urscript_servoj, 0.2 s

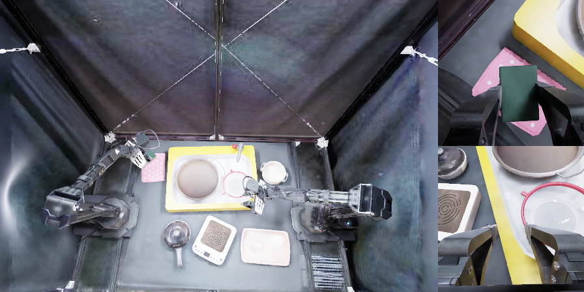R joints -17 -19 57 54 10 -48, 67 -127 103, 7 71 -70, 96 -25 -15, 36. L joints 78 -20 52 -36 35 60, 273 331 105, 35 -43 -83, -74 -67 4, 34. Camera -226 2 1241, 45 -1 -90, 2 -100 2
servoj([-0.3051, -0.3359, 0.9943, 0.9352, 0.1738, -0.8465]) # right
rq_move(100) # right
servoj([1.3625, -0.3416, 0.9075, -0.6240, 0.6158, 1.0471]) # left
rq_move(109) # left

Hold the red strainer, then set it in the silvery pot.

servoj([-0.4329, -0.4558, 1.0925, 1.0808, 0.2594, -1.0753]) # right
servoj([1.1932, -0.3498, 0.7874, -0.5812, 0.7337, 1.0020]) # left
rq_move(255) # left
